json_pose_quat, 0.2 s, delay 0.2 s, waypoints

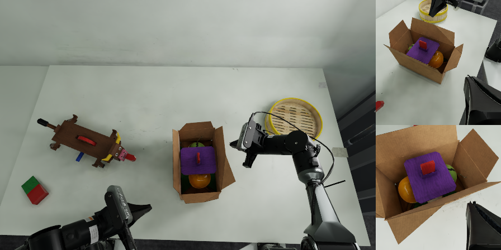R 335 -159 209, 25 65 -72, 95 -31 4, 0. L 117 97 313, 38 -70 -61, -87 -50 2, 0. Camera 62 -21 943, 42 2 -91, 2 -100 -2
{"right": {"position": [0.335, -0.159, 0.209], "rotation": [0.203, -0.746, -0.551, -0.314], "gripper": 0.000}, "left": {"position": [0.117, 0.097, 0.313], "rotation": [0.231, 0.778, -0.446, 0.377], "gripper": 0.000}}

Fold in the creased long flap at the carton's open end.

{"right": {"position": [0.345, -0.158, 0.175], "rotation": [0.200, -0.754, -0.538, -0.319]}, "left": {"rotation": [0.232, 0.780, -0.448, 0.371]}}
